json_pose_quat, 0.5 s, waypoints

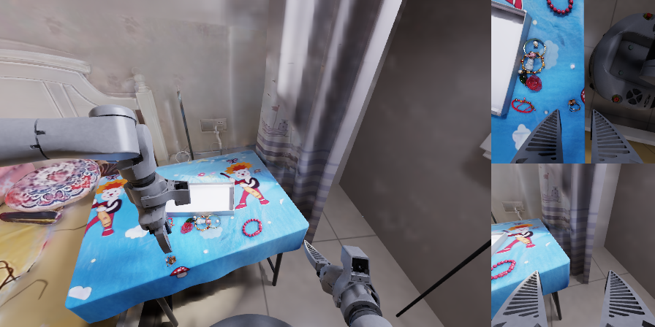R 391 -227 105, 88 -12 -47, -13 -99 0, 119. L 397 258 134, 0 0 -100, -95 -31 0, 57. Base. Camera 49 27 670, 81 0 -59, 0 -100 0
{"right": {"position": [0.391, -0.227, 0.105], "rotation": [0.036, 0.854, -0.057, 0.515], "gripper": 0.119}, "left": {"position": [0.397, 0.258, 0.134], "rotation": [0.001, -0.809, 0.588, -0.001], "gripper": 0.057}, "base": [0.000, 0.000, 0.000]}

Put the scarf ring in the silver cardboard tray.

{"left": {"gripper": 0.058}, "base": [0.024, 0.004, -0.031]}
